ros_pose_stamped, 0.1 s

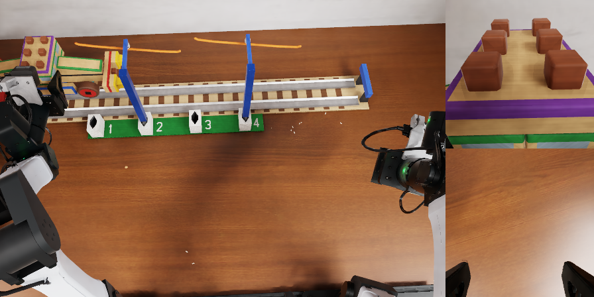R 250 -333 191, 36 -13 -92, -33 -94 0, 68. L 511 413 181, 99 0 -13, 0 -100 0, 64. Camera 29 22 899, 37 -1 -93, -4 -100 0
right_pose: {position: {x: 0.2500, y: -0.3334, z: 0.1907}, orientation: {x: 0.967, y: -0.163, z: 0.191, w: 0.035}}
right_gripper: {position: 0.0683}
left_pose: {position: {x: 0.5111, y: 0.4129, z: 0.1810}, orientation: {x: -0.751, y: 0.002, z: -0.661, w: 0.001}}
left_gripper: {position: 0.0635}

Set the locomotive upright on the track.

right_pose: {position: {x: 0.2499, y: -0.3332, z: 0.1910}, orientation: {x: 0.968, y: -0.162, z: 0.191, w: 0.035}}
right_gripper: {position: 0.0685}
left_pose: {position: {x: 0.5143, y: 0.3897, z: 0.1686}, orientation: {x: -0.749, y: 0.006, z: -0.663, w: -0.020}}
left_gripper: {position: 0.0224}
